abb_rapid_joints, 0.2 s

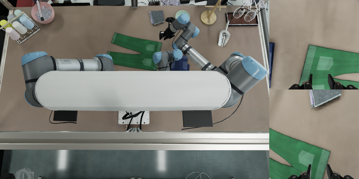R joints 54 -59 78 -57 137 57, 596 -252 113, -2 35 -94, 6 -93 -35, 42. L joints -17 -180 -43 -76 -86 -259, 391 -203 115, 21 33 -92, -5 94 33, 41. Camera -143 -22 1530, 20 1 -98, 0 -100 -1
T_ROB_R: MoveAbsJ [53.7,-59.0,77.7,-56.8,137.4,56.6], vmax, fine, tool0;
T_ROB_R: g_MoveTo 41.7;
T_ROB_L: MoveAbsJ [-16.5,-179.5,-42.7,-76.4,-85.6,-258.9], vmax, fine, tool0;
T_ROB_L: g_MoveTo 41.3;

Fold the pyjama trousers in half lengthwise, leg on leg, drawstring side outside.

T_ROB_R: MoveAbsJ [54.6,-58.7,79.6,-65.6,135.5,34.3], vmax, fine, tool0;
T_ROB_R: g_MoveTo 42.2;
T_ROB_L: MoveAbsJ [-24.3,-168.1,-58.5,-76.3,-93.9,-270.6], vmax, fine, tool0;
T_ROB_L: g_MoveTo 41.6;
